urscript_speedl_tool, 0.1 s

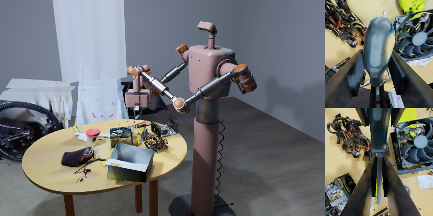R -149 681 1748, -1 91 -41, -100 0 2, 7. L -150 675 1682, 0 100 8, -100 0 4, 29. Camera 872, 0 34 94, 100 0 0

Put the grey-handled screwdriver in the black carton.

speedl(in_tool([0.004, -0.005, 0.000, 0.00, 0.00, 0.00]), a=5) # right
rq_move(195) # right
speedl(in_tool([0.000, 0.000, 0.000, 0.00, 0.00, 0.00]), a=5) # left
rq_move(255) # left
